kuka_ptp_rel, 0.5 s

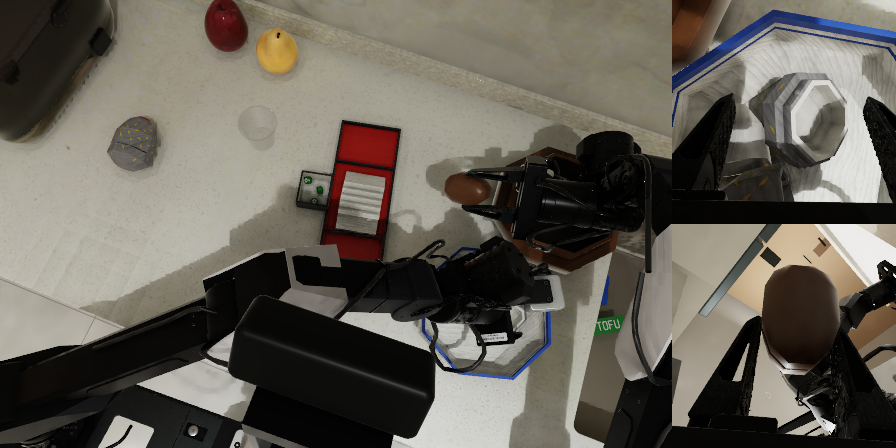R joints 9 135 -120 58 79 49, 424 -109 178, -15 98 -15, -76 -21 -62, 40. L joints -60 151 -127 13 6 17, 317 -221 76, 27 -64 -72, -92 -38 0, 77. Camera 156 0 781, 27 8 -96, 32 -95 1

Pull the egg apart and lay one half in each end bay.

R: PTP_REL {A1 0.09, A2 0.00, A3 0.00, A4 -0.17, A5 0.23, A6 0.05}
R: GRIP(36.6)
L: PTP_REL {A1 -1.67, A2 -14.61, A3 24.22, A4 -15.71, A5 0.33, A6 4.17}
L: GRIP(77.7)
